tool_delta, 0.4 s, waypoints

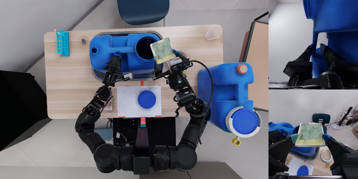R 89 740 124, -35 36 87, 93 6 35, 72. L -107 821 146, 31 3 95, 1 100 -3, 16. Camera 1214, -4 100 -3, 100 4 0

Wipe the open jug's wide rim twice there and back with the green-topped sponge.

R489502511500500501459 L500507500496500500484
